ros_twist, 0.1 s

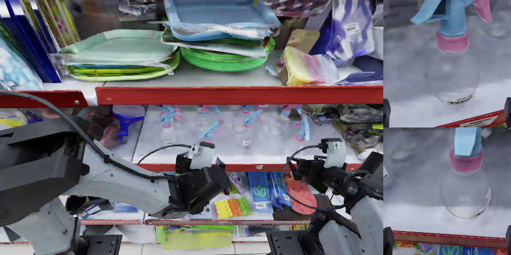R 222 -363 83, 87 11 -47, 9 -99 -7, 97. L 237 -30 80, 92 -20 -35, -23 -97 -4, 98. Camera -78 11 546, 70 -1 -71, -2 -100 0

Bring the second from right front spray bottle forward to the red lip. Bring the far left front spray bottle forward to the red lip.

right_twist: {linear: {x: -0.033, y: 0.115, z: 0.024}, angular: {x: 0.00, y: 0.13, z: -0.11}}
right_gripper: {position: 0.098}
left_twist: {linear: {x: -0.037, y: 0.114, z: 0.023}, angular: {x: 0.03, y: -0.01, z: 0.00}}
left_gripper: {position: 0.098}
